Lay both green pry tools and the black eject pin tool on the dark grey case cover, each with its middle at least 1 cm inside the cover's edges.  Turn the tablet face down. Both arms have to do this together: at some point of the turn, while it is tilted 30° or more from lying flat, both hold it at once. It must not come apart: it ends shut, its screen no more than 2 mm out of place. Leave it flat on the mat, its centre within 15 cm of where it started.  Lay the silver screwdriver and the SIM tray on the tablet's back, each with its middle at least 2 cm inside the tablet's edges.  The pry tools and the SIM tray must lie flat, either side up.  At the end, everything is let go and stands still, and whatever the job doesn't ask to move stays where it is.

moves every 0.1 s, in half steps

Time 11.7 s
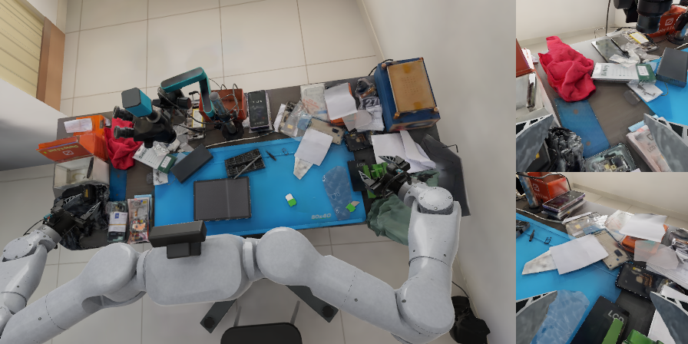C574 R563750317454558567582499557082e560673216 L314748293530557576593502462083e335662200

L537512512494514497500e492508512
L626540534481546491500e475528539
L718554549470580486500e458550576
L744544541466596490500e455558600
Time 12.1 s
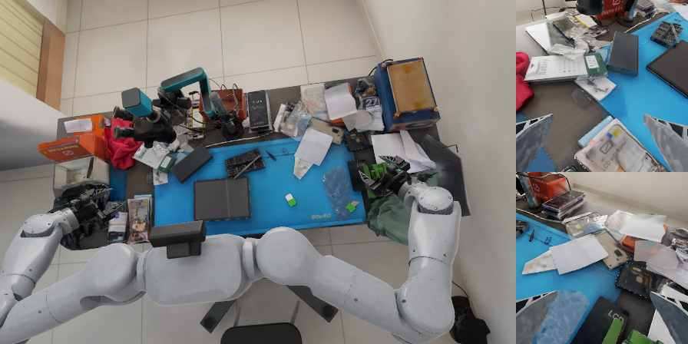C574 R563750317454558567582499557082e560673216 L343758296558566548571487431083e330667208

L702522522470590500500e465550601
L625504511485560505500e479532573
L553498510496524504500e493514531
L513498504
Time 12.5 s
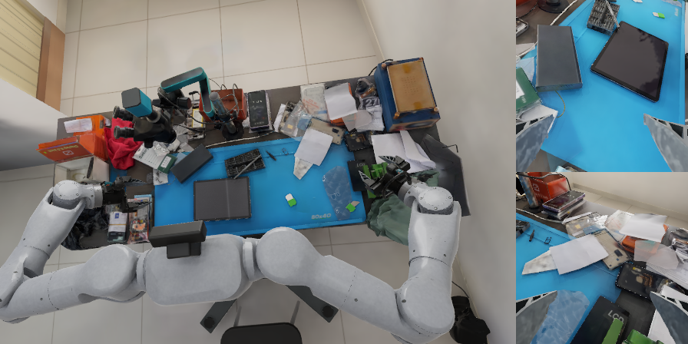C574 R563750317454558567582499557082e560673216 L364759298568571518545480413083e326673221

hold
hold
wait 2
L512506508500502500500e498504511
L542516528501506499500e493514537
